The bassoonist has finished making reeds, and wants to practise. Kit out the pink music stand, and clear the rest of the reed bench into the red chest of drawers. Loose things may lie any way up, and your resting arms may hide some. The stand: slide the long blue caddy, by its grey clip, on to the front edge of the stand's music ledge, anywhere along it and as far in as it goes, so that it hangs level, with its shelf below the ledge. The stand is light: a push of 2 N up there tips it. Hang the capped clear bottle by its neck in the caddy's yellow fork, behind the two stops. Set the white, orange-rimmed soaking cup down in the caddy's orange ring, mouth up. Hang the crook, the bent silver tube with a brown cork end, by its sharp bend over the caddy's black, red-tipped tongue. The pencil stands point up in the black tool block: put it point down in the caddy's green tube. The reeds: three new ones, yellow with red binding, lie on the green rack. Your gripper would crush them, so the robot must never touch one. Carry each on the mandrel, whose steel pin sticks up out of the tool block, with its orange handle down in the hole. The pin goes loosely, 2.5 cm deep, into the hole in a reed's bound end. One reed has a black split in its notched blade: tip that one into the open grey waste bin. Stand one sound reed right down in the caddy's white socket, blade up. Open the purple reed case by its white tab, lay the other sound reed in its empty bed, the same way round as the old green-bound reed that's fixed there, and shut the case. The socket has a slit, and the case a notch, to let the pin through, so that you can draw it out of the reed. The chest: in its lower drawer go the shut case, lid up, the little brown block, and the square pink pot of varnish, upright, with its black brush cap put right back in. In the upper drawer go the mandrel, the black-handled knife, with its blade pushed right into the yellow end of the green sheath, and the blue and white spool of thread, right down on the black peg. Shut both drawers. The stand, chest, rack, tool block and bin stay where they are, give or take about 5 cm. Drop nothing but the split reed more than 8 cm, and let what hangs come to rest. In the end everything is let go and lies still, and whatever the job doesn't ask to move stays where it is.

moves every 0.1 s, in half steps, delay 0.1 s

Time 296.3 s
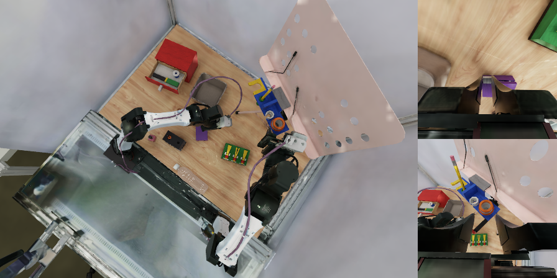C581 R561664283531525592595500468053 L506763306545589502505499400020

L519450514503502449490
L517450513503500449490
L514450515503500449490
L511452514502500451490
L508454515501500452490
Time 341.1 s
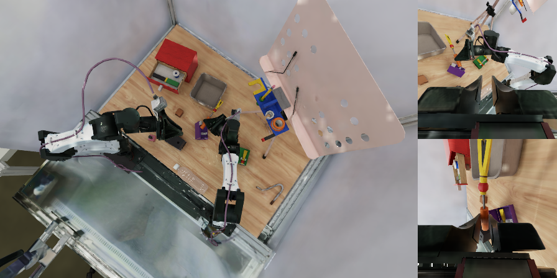C581 R498745314454547575550584479018 L477688287595529514529440426021

R451462590524490540490
R451468590523490542490
R456468579523490536490
R467470555511492532490
R478464533500492529490
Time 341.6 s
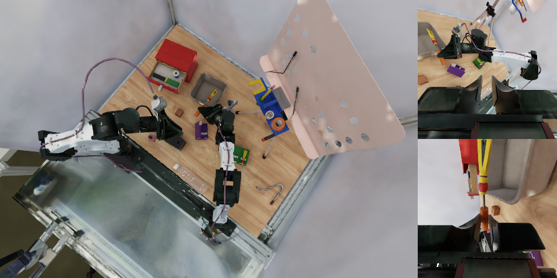C581 R489747330445530578529594484018 L477688287595529514529440426021

R487448523489492530490
R492444519480492534490
R497456510467492536490
R501474504458492538490
R505486504451492538490
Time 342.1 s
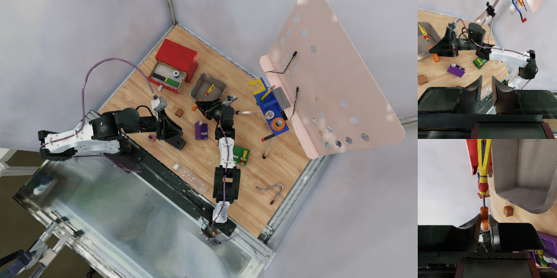C581 R487738333441526576514596478018 L477688287595529514529440426021

R508492502449492537490
R513492504447492539490
R520490504447494539490
R523488507447494539490
R521488506447494539490
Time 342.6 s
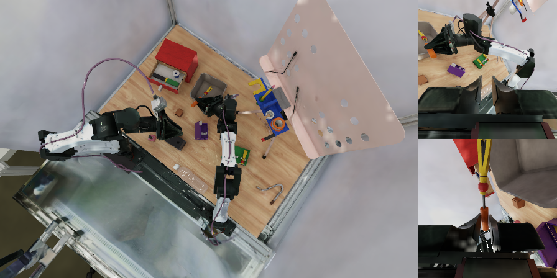C581 R487735336434532568495588454018 L477688287595529514529440426021

R521490506446492541490
R521490506446492541490
R517496499457492531490
R518498497460492530490
R516496494462494529490
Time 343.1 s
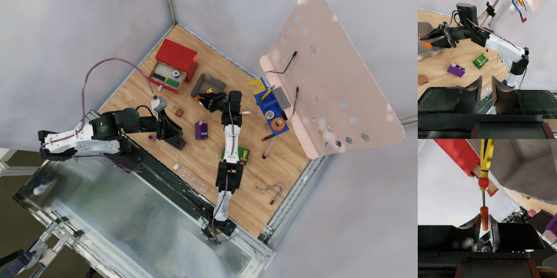C581 R489733340428535560481572434018 L477688287595529514529440426021

R519492499464494529490
R518494497472494523490
R520494497472494523490
R520494497472494525490
R521492500471492527490
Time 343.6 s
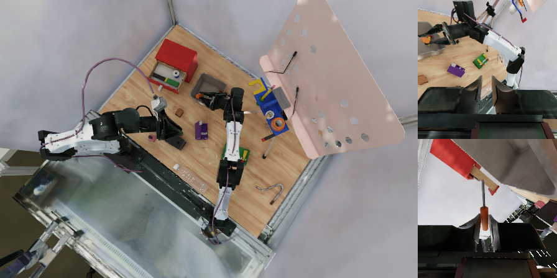C581 R490732341425536555474560424018 L477688287595529514529440426021

R518496495475492522490
R515498490480494517490
R513502483485494514490
R511496484490494512490
R511496484493494510490
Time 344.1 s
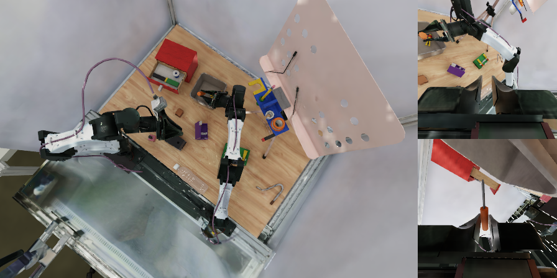C581 R492732343422536552470552420018 L477688287595529514529440426021

R511496484493494510490
R511496484493494510490
R511498484493494510490
R511496484493494510490
R511496484493494510490
R511496484493494508490
R511496484493494508490
R511498484493494508490
R510496486495494509490
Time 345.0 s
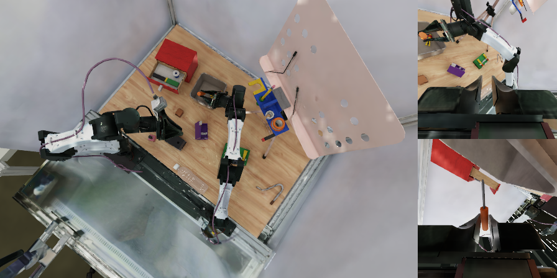C581 R491732343422536551470550419018 L477688287595529514529440426021

R510496486495494509490
R510496486495494509490
R512496487495494509490
R510496486495494509490
R510496486495494509490
R510496486495494509490
R510496486495494509490
R510496486495494509490
R510496486495494509490
R509498490496496507490
R504500495
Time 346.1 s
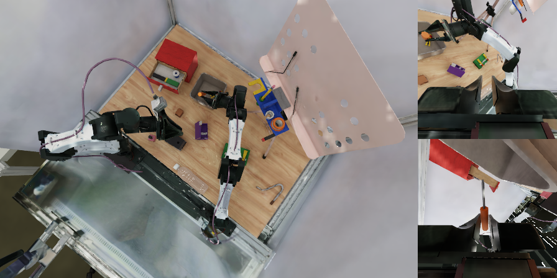C581 R493731342420534550470549418018 L477688287595529514529440426021

hold
R497502497
R497502497
R499504498
R494506492509498492490
R487510486519498485490
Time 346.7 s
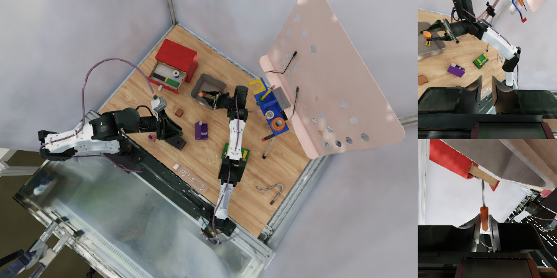C581 R493731341420534549470548418018 L477688287595529514529440426021

R483512478532500476490
R480490477549500467490
R483456487566502459490
R478434496578500454490
R476440497581500453490
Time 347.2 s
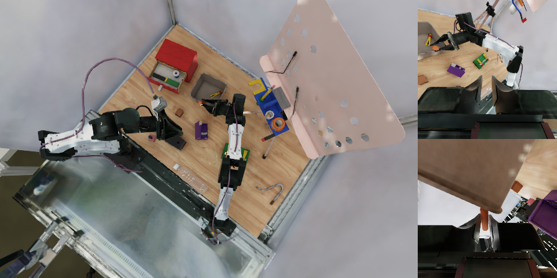C581 R493742335423538551475555421018 L477688287595529514529440426021

R474458497576500454490
R491476474560496453490
R509482457546492451490
R519476449534490454490
R531474438528488454490
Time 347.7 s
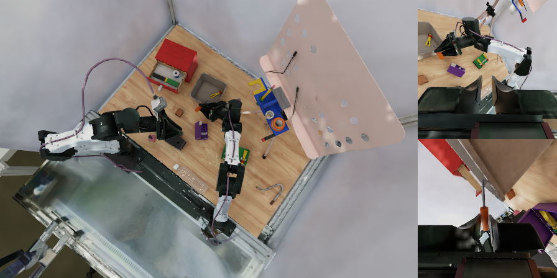C581 R490742329429539558493578438018 L477688287595529514529440426021

R538484428519486456490
R547500418511488455490
R549512412505486454490
R546518407501486452490
R543518404501484452490
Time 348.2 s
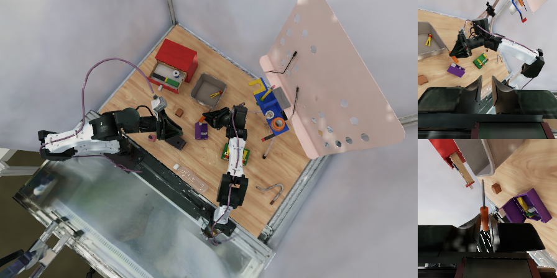C581 R496741316433549555514582444018 L477688287595529514529440426021

R543518402499482452490
R546516401499482452490
R547518403499482452490
R548520399499482454490
R548522399497482453490
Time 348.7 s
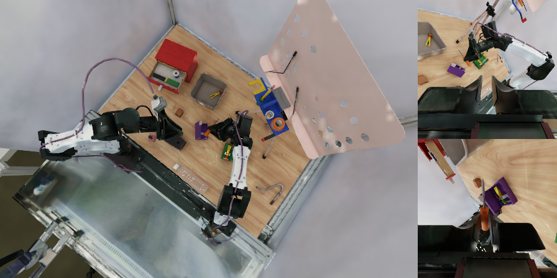C581 R504744299440564548537575445018 L477688287595529514529440426021

R548522399497480453490
R548522399497480453490
R549522398497480453490
R551522398497480453490
R553522399495480453490
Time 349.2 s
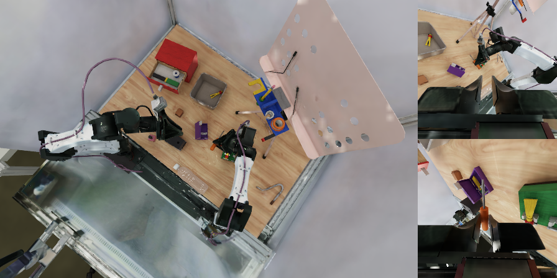C581 R511748282451577541556564448018 L477688287595529514529440426021

R555522399495480453490
R555524399493480452490
R555524397493480452490
R555524397493480452490
R555524399493480454490
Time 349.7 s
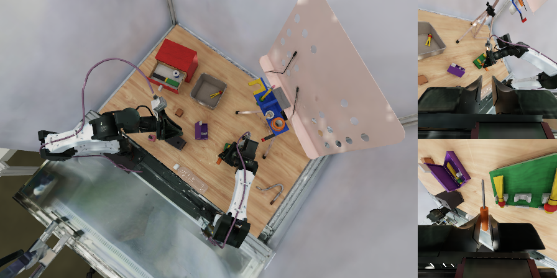C581 R519751264467588535575547454018 L477688287595529514529440426021

R556522400491478454490
R556522400491478454490
R557524398489478453490
R558524396489480453490
R559522397489480453490
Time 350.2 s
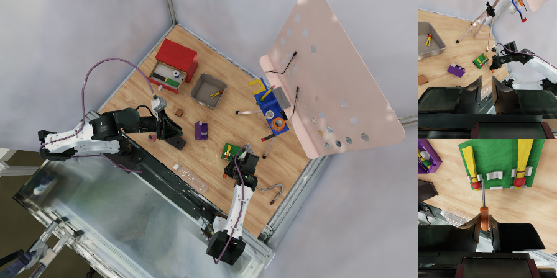C581 R527755247484594531587528461018 L477688287595529514529440426021

R558522402488480455490
R547516426490484464490
R544524442489484468490
R543530452488486469490
R542534456488488471490
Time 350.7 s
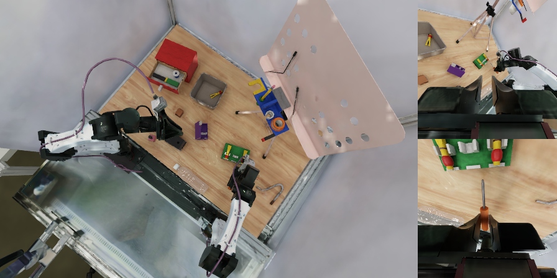C581 R533757236496596529593514467018 L477688287595529514529440426021

R541524481493490475490
R538512505497492480490
R534508518499494483490
R527508514498496487490
R527504514498498487490
